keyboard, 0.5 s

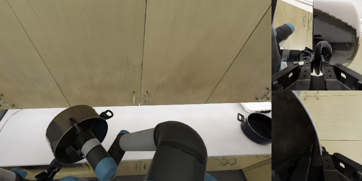R -291 583 315, -69 6 72, -3 -100 5, 10. L -400 770 141, 56 -40 73, -73 16 66, 13. Camera 1074, 1 75 67, 100 -2 0

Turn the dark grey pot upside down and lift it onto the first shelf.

R> d7 r44 s22 i12 q4 j12 x10 L> a2 r39 s8 i7 q5 j7 x13
